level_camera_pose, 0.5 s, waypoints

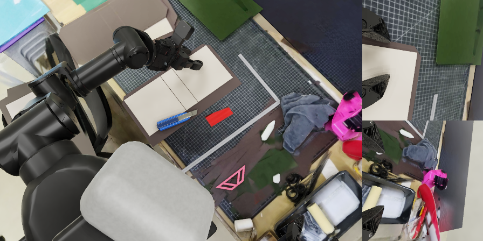R 377 822 -92, 47 58 67, 82 -1 -57, 92. L 55 1011 500, 54 76 36, 66 -11 -75, 59. Camera 1024, 0 97 24, 100 0 0
R594706227547558567582499443092 L514753375554576536566489425059

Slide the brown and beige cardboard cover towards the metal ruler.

L515753372554577535565489425058
